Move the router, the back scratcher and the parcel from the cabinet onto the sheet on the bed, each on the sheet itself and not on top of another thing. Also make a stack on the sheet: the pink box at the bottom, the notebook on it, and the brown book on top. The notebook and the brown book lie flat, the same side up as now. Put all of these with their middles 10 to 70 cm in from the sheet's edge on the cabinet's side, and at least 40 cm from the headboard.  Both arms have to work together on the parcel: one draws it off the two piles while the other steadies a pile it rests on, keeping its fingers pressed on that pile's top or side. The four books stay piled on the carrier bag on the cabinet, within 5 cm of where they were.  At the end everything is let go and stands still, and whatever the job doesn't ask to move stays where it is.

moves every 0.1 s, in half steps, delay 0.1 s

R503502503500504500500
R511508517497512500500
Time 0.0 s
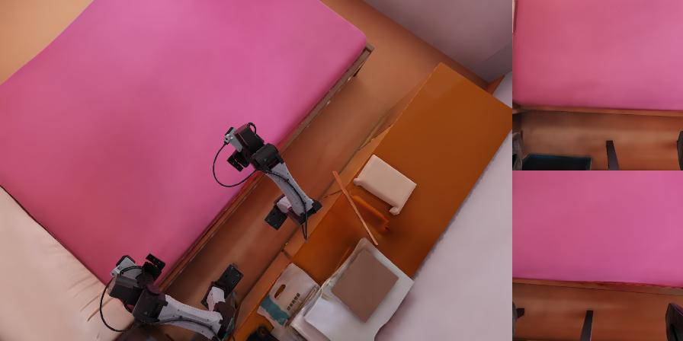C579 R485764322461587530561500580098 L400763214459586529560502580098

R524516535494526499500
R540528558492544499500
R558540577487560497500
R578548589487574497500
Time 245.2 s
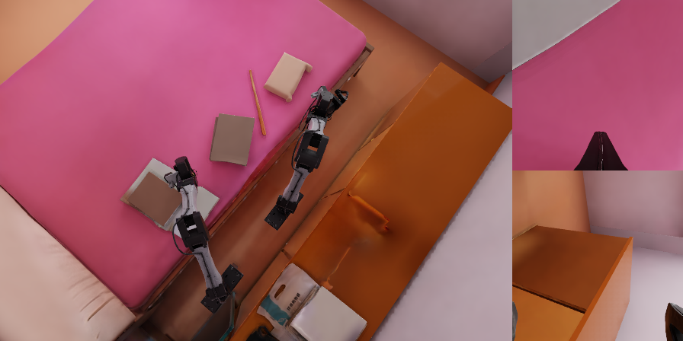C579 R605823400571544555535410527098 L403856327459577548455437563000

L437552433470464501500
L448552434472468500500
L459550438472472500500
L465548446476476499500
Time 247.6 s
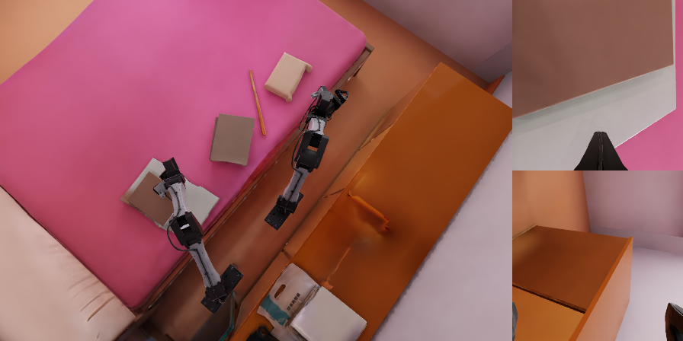C579 R605823400571544555535410527098 L385862312447583516437449558000

hold
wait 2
L503510500499500498500
L503518500497500497500
L503536500493500495500
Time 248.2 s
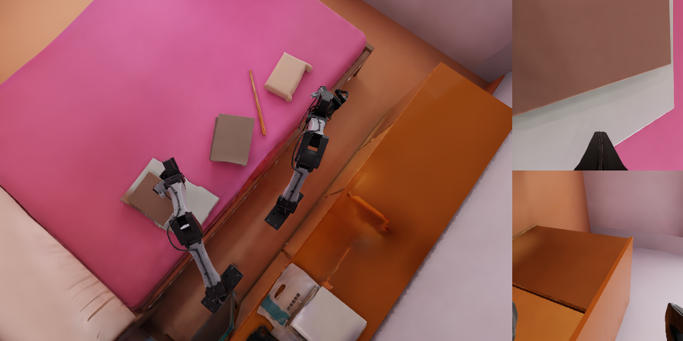C579 R605823400571544555535410527098 L385862312447583516437448558000

L506552498492500494500
L508558494492500494500
L508556488492500494500
L501538486493500495500
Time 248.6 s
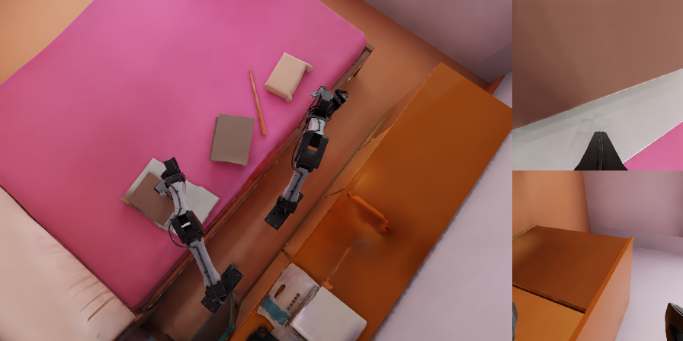C579 R605823400571544555535410527098 L385871312448585513436452560000

L495520488
L492508484
L488506476
L482508466
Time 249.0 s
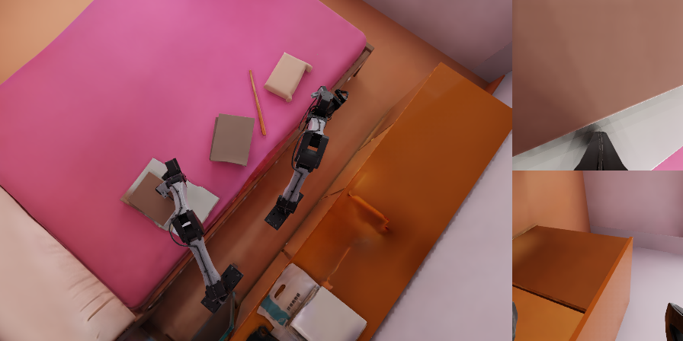C579 R605823400571544555535410527098 L385872312448584513436452560000

L474506456
L468506446496500495500
L463506437493500495500
L466506437493502495500
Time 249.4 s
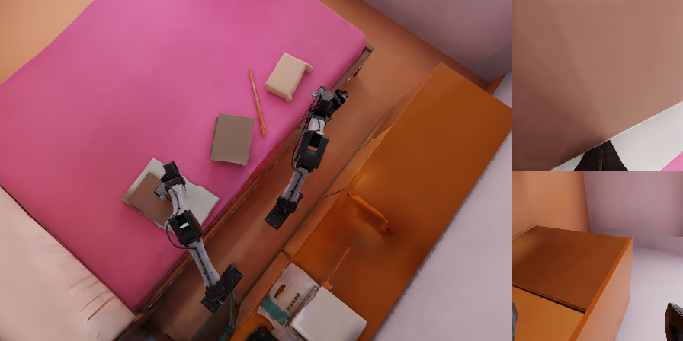C579 R605823400571544555535410527098 L382872309448584515436449558000

L465506433491502495500
L462506425491500495500
L458506421489498496500
L457506419489498496500
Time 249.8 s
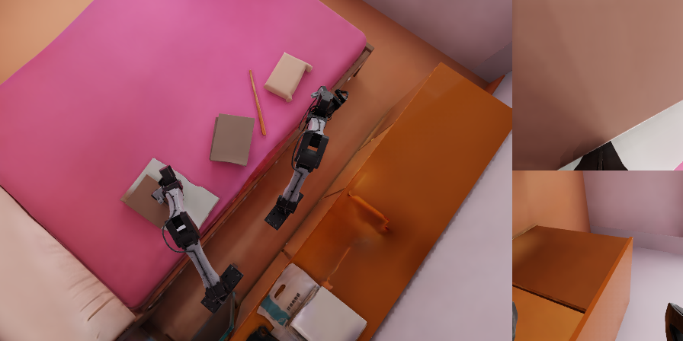C579 R605823400571544555535410527098 L379872305448584517437449558000

L458506421487498497500
L462506422487500497500
L464506421486500496500
L470506429486500496500
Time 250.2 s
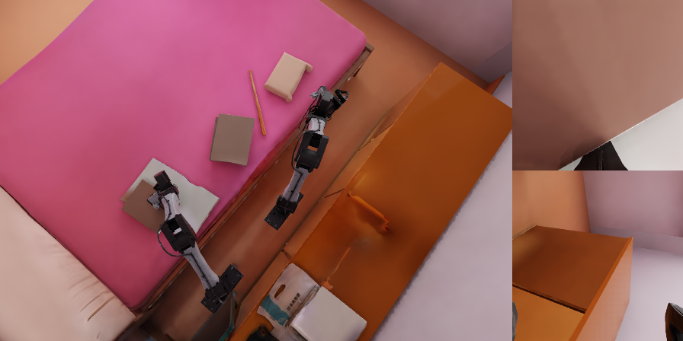C579 R605823400571544555535410527098 L374872299448584518437449558000

L475504435488498495500
L491504458489498496500
L508502478489498496500
L522494498489498496500
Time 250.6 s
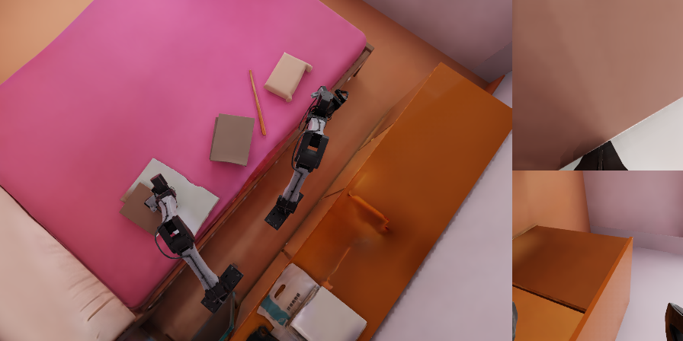C579 R605823400571544555535410527098 L372872296448584517437449558000

L534488516489498496500
L528490516490498498500
L530470517493500498500
L529450510492500496500
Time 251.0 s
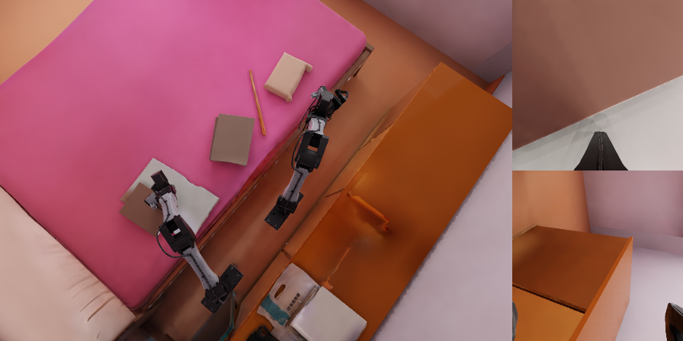C579 R605823400571544555535410527098 L375869300449585514436451559000

L517440502495498497500
L508430504
L504438502
L501438507
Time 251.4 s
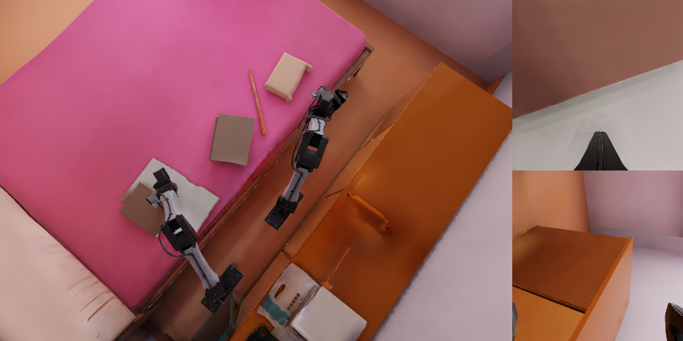C579 R605823400571544555535410527098 L377868299451587510434456561000

L497438515507500505500
L497442515507500505500
L496442517508500506500
L497444518509500505500
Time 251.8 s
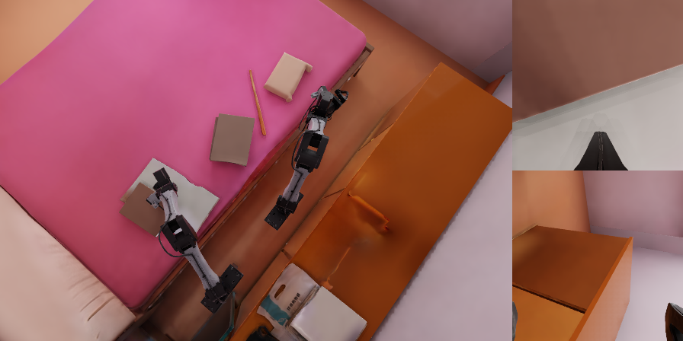C579 R605823400571544555535410527098 L377867298451587508434457562000

L497448518509500505500
L499466511505500503500
L501492502
L503512495
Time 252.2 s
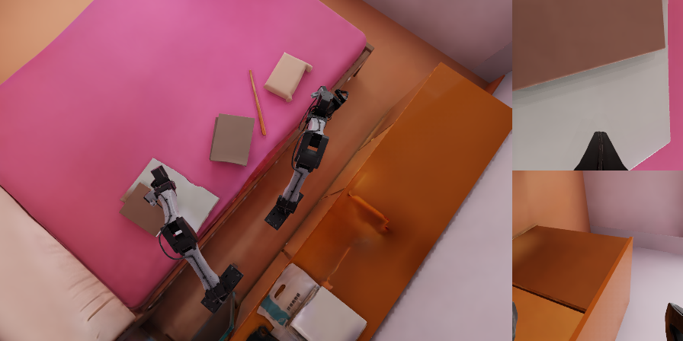C579 R605823400571544555535410527098 L377858301449585513435452559000

L502516493
L502516493
L502516493
L501514494
L501514494
L502514496
L502514496
L502514496
L495512488498504494540
L492512481497508490540
L485508466496520480540
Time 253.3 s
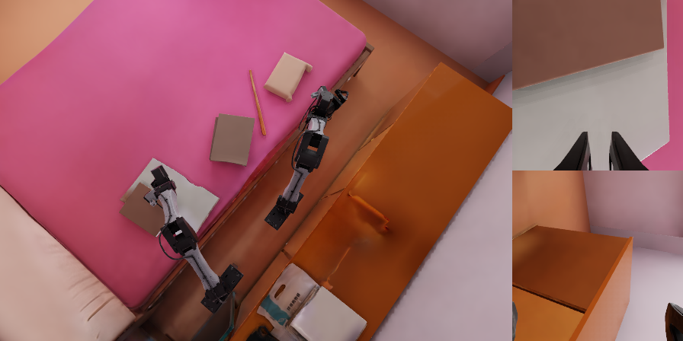C579 R605823400571544555535410527098 L377858301449585513435453560039

L475502451494530471529
L467484441499540464520
L465462446506546464506
L476446452515552464500
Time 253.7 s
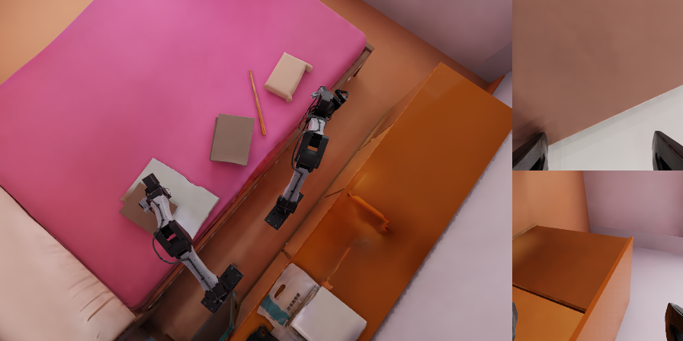C579 R605823400571544555535410527098 L371864288466593512435467569067

L484436462523556468500
L492438465530558470500
L493442467534560472500
L495448465541558477500
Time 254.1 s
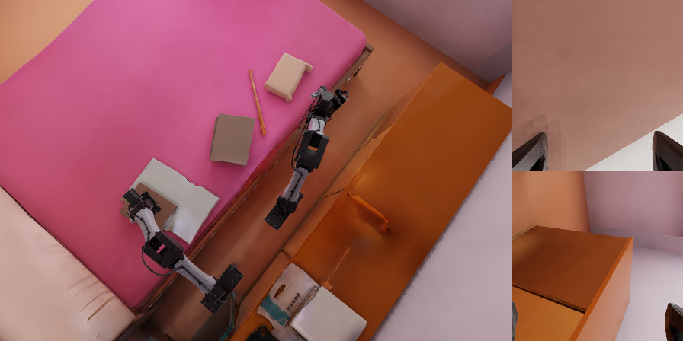C579 R605823400571544555535410527098 L366860278486596525445471579067

L495450465546556480500
L496450467551554486500
L490448472556552493500
L487448475562548500500
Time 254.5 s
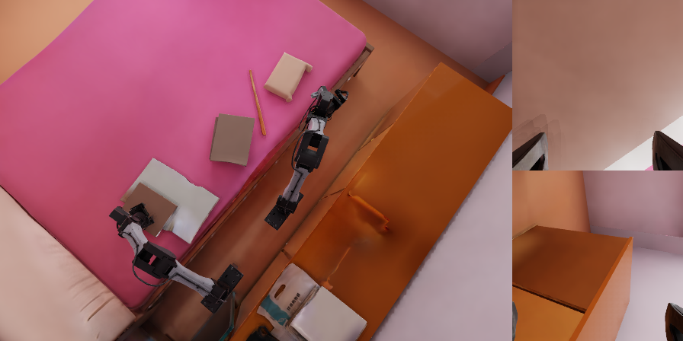C579 R605823400571544555535410527098 L363861267504591542457464583067

L484448477566546505500
L484456474569542511500
L481460474570538515500
L485472469568534519500
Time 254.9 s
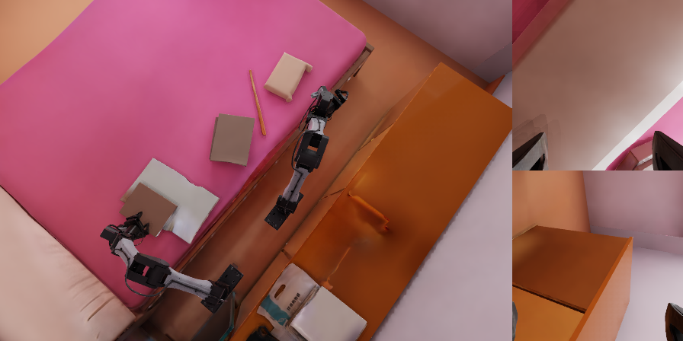C579 R605823400571544555535410527098 L360858259511579560468446578067

L486482465569530521500
L493494460569526524500
L497500456568524526500
L499496454567520531500
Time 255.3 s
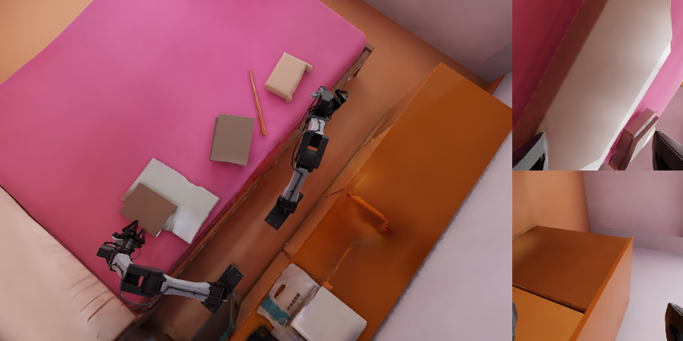C579 R605823400571544555535410527098 L356859249512562578480425563067

L494488455568516535500
L496494470559512534500
L498502481552510532500
L503498497540508524500
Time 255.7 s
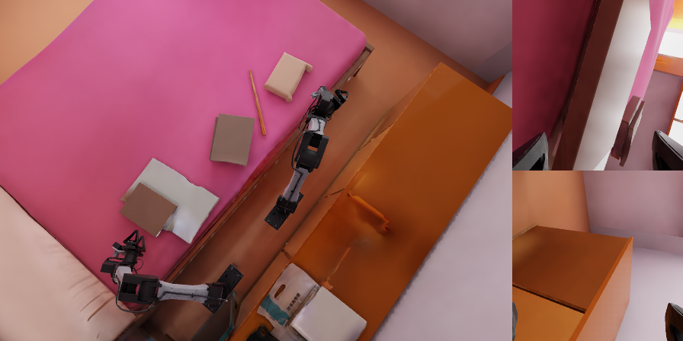C579 R605823400571544555535410527098 L355863239508542591493410542067

L504500507531508519500
L503498516524508514500
L501502517520506512500
L501502517518506509500
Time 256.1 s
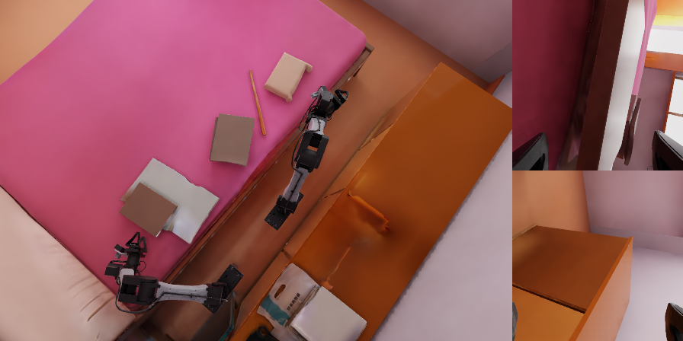C579 R605823400571544555535410527098 L355867239507536593497407537067

L500498518516506507500
L498492517516504507500
L497490518516504507500
L498490517515504506500
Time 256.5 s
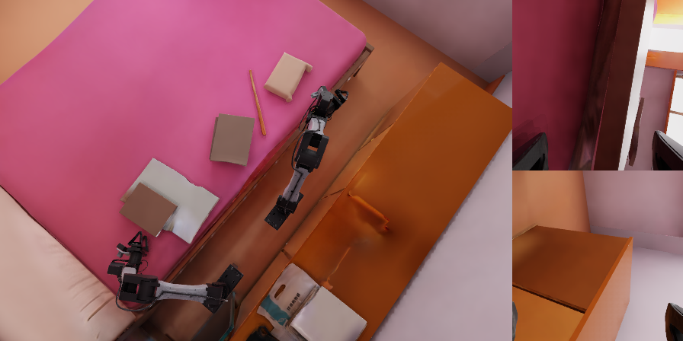C579 R605823400571544555535410527098 L356870240507536593498407536067

L503496516515504503500
L504494515514504501500
L503488513514504501500
L502482512514504501500
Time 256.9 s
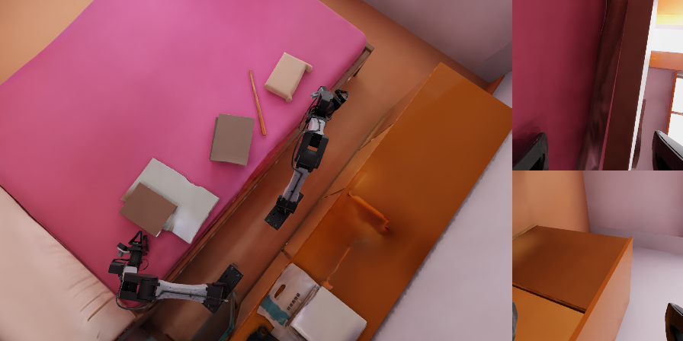C579 R605823400571544555535410527098 L356872240507536593499407536067

L502480512515504503500
L502480512515504503500
L502480512515506503500
L503484510511504501500
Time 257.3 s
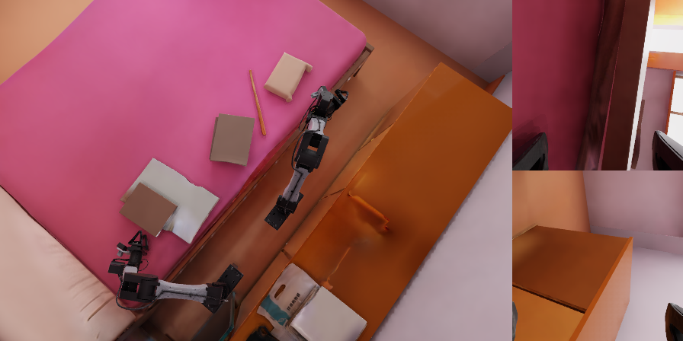C579 R605823400571544555535410527098 L355871241506534594500406534067

L504488507508504501500
L501492504506502501500
L500496500
hold
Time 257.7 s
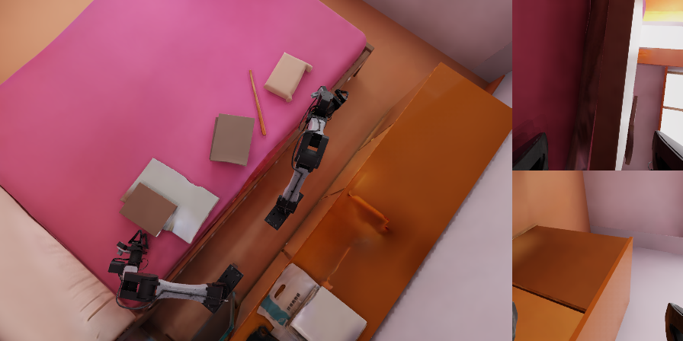C579 R605823400571544555535410527098 L356869242508530595500405530067

hold
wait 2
L498502504
L502504509498498501500
L505506522498494501500
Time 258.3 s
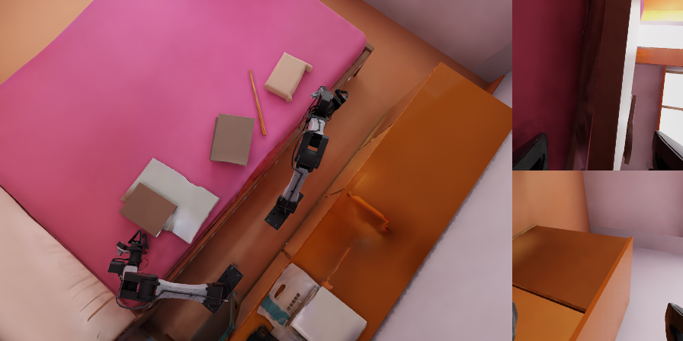C579 R605823400571544555535410527098 L355869242508529595501404529067

L511510535499492498500
L510506544497492497500
L494496546497492503500
L485492541497492505500
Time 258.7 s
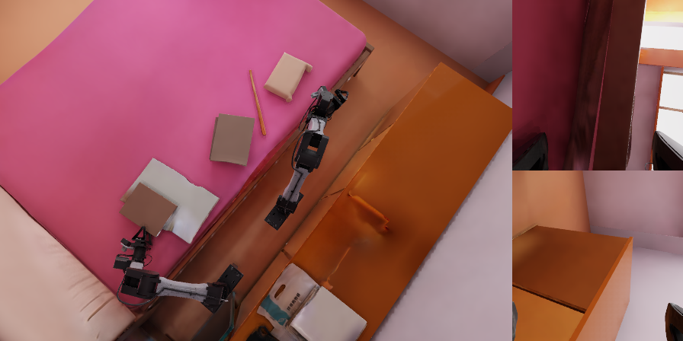C579 R605823400571544555535410527098 L359871247508528596498404528067

L483492532495492504500
L485496523495492504500
L488498520496492501500
L491502518496492501500
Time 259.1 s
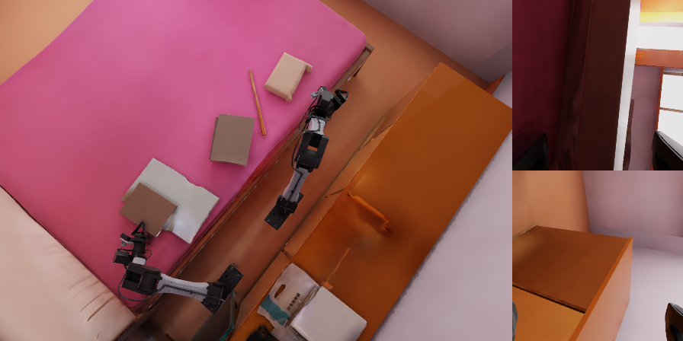C579 R605823400571544555535410527098 L358870253507528596500404528067

L494504518494492499500
L496506517494494499500
L499508514493494498500
L497510513494494499500
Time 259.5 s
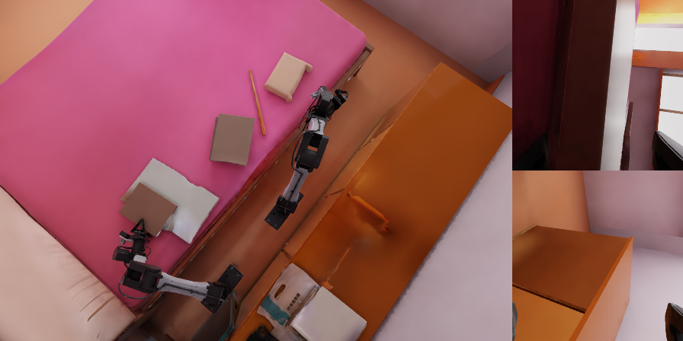C579 R605823400571544555535410527098 L358869256507527596500404528067

L496510508494494499500
L495510504494494499500
L496510501494494499500
L494510499493494501500
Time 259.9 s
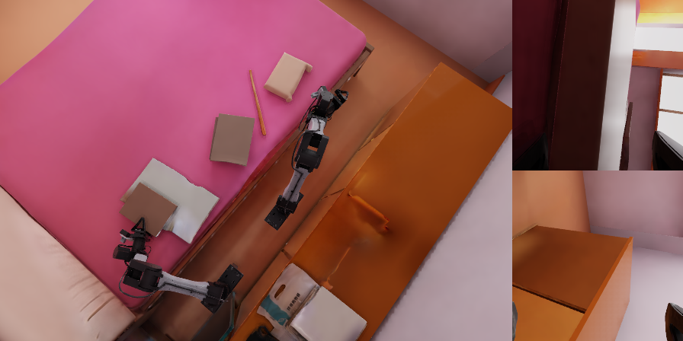C579 R605823400571544555535410527098 L358869257507528596500404528067

L494508499494494502500
L494508499496494501500
L497506500496494501500
L500506500
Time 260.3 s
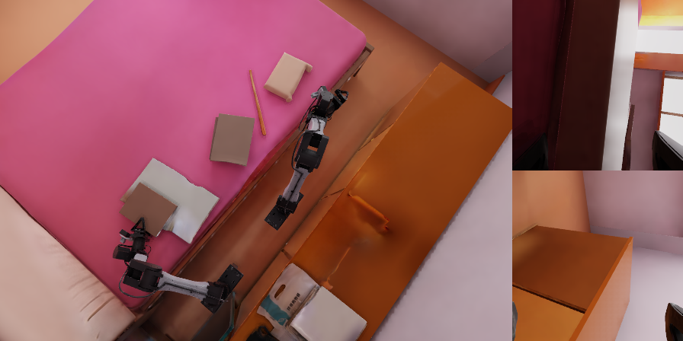C579 R605823400571544555535410527098 L357870257505529596500404529067

L502504499
hold
L497496500
L500496500
